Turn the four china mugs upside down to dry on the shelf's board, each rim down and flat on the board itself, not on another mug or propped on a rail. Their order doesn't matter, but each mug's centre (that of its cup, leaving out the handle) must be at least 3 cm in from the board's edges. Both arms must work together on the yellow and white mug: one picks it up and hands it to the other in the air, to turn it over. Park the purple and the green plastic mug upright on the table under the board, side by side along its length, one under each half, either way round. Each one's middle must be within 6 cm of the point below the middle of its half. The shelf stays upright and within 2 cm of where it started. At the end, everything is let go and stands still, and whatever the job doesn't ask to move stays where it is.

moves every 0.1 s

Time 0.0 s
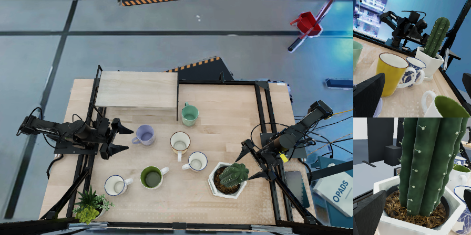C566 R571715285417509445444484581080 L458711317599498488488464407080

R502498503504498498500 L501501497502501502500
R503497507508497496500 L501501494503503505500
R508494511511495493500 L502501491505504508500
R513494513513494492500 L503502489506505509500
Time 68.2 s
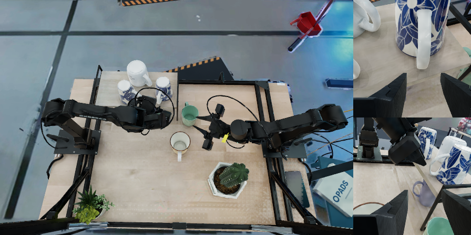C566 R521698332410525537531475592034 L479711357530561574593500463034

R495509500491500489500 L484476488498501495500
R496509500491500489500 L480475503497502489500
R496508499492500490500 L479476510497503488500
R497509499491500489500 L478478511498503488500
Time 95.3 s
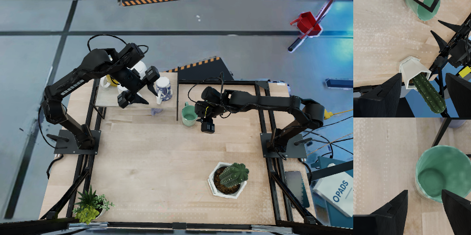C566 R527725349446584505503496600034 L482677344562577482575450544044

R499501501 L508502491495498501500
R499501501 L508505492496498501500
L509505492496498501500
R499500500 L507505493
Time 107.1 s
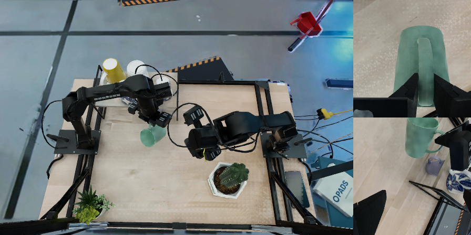C566 R516682314453583532452446570080 L476713333514595472583474452011

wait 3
L494505499503508502490
L488510499506516503490
L484514500508520504490
L484514501508519504490
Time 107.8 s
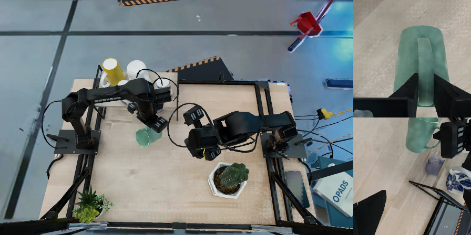C566 R516682314453583532452446570080 L471717333504597477572481434011

L485512501507519504490
L486512501507519504490
L486510500507519504490
L486510500507519504490
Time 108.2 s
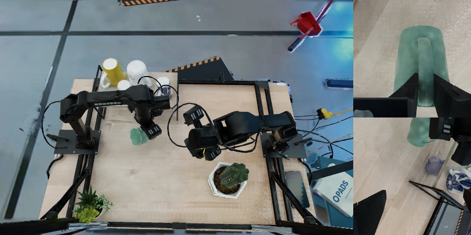C566 R516682314453583532452446570080 L465721334494599486553491416011

L485509501506520505490
L485508501506520505490
L486506501506520505490
L487506502506519505490
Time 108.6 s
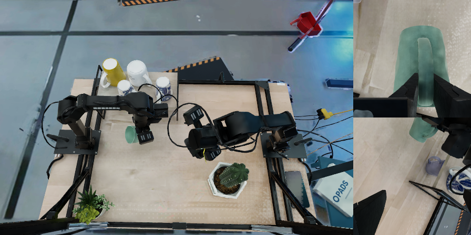C566 R516682314453583532452446570080 L460724334486599497528501404011

L487506502506519505490
L487505502506520505490
L488504501506520505490
L488503501506519505490
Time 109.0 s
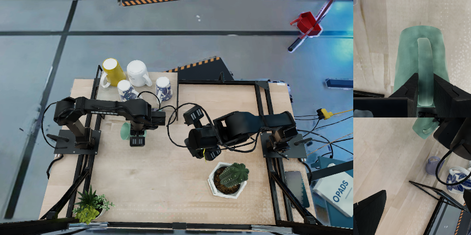C566 R516682314453583532452446570080 L455726336480598509500509400011

L488502502506519505490
L489501503506520505490
L490500502506520505490
L490499502506519505490
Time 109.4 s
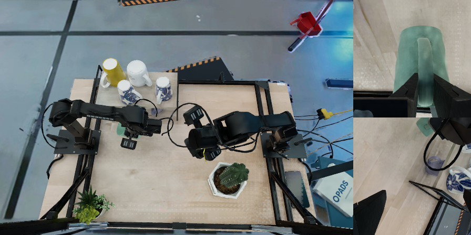C566 R516682314453583532452446570080 L451726337478595522472516405011

L490499502506519506490
L490499502506519506490
L491499501507519506490
L491499500507519507490
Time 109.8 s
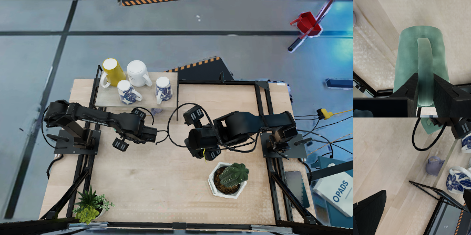C566 R516682314453583532452446570080 L448725337478591536447520417011

L491500500506519507490
L491501499506519508490
L492501498507518508490
L492502497507518508490
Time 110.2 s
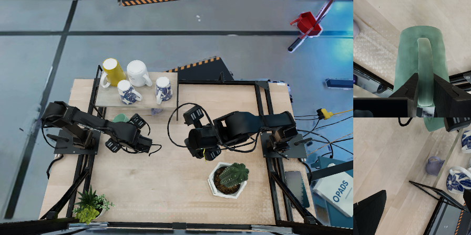C566 R516682314453583532452446570080 L445725337480585549426519436011

L492503497507518509490
L492503497506518510490
L492504497507517510490
L492504496507517510490
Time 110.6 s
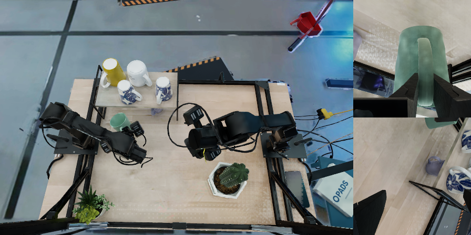C566 R516682314453583532452446570080 L442726335483578561410513457011

L492505496508517510490
L492506497508517510490
L493506499508516510490
L494505499507514508490
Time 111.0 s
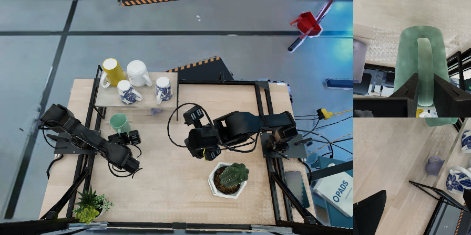C566 R516682314453583532452446570080 L440728334488569572402504480011

L496504500505509506490
L497503502503506504490
L498503503502504503490
L498503503502504502490
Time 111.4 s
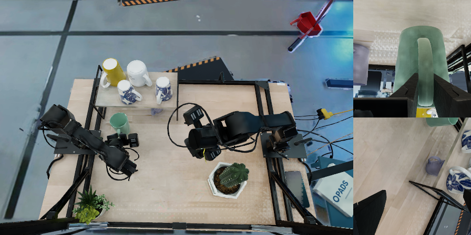C566 R516682314453583532452446570080 L438729335490565575401499488011

L499504503502504502490
L499503504502504502490
L499503503502503502490
L499501502
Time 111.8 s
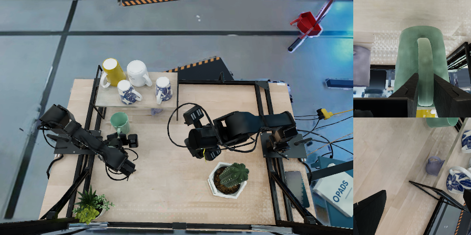C566 R516682314453583532452446570080 L438731336492563577400497493011

hold
hold
hold
L500507507504500500490
L500514514508500501490
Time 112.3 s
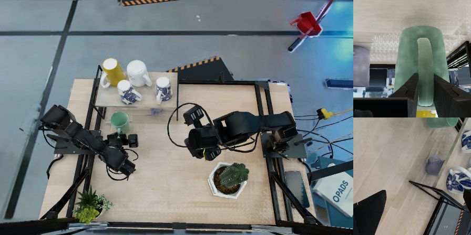C566 R516682314453583532452446570080 L438732338492560579400496493011

L499515526509500501490
L499512533508500500490
L499509528506500500490
L499504528503500500490
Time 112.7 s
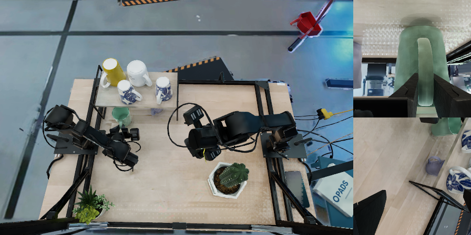C566 R516682314453583532452446570080 L437737349492553585400497492011

L499502533
L499501530
L499502527501501501490
L499502529
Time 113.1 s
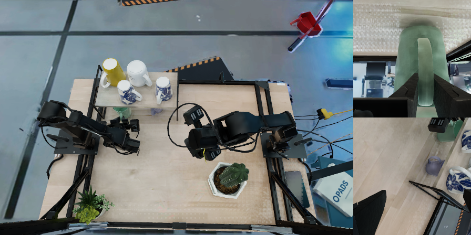C566 R516682314453583532452446570080 L436737361491552585400496492011

L499504528
L500506523
L500507516
L500507511
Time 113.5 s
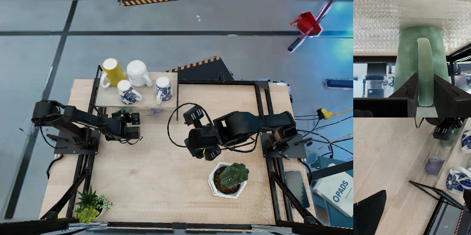C566 R516682314453583532452446570080 L436739369492552585400496493011

L500504505
L500502502
L499501500500500500524
L500501499500500500524
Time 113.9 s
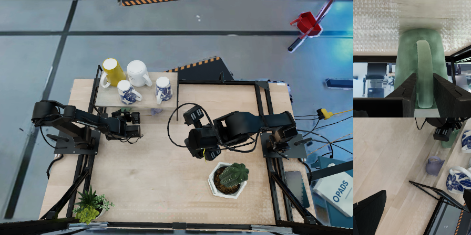C566 R516682314453583532452446570080 L436740370492552585400496493022

L499501499499500500519
hold
L500496493
L501493486
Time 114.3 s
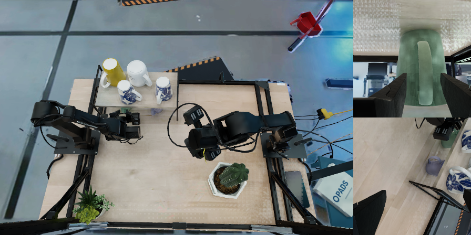C566 R516682314453583532452446570080 L436739368492552585400496493034

L501488477
L501485472
L501477468499500500513
L501471467499499500513
